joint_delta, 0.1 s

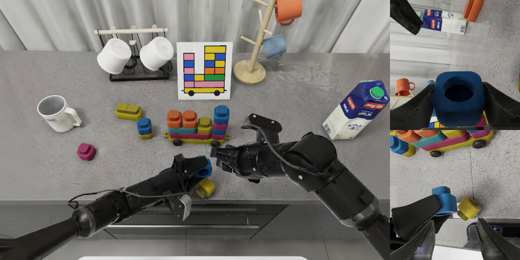R joints 36 74 -79 5 67 47, 241 -82 190, 37 38 -84, -6 -90 -44, 46. L joints -42 82 -35 36 -41 55, 261 -20 117, 48 -86 -16, -22 5 -97, 41. Camera -3 5 697, 55 -1 -84, 0 -100 1

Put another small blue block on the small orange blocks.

R500500500500500500501 L508511482533467584459
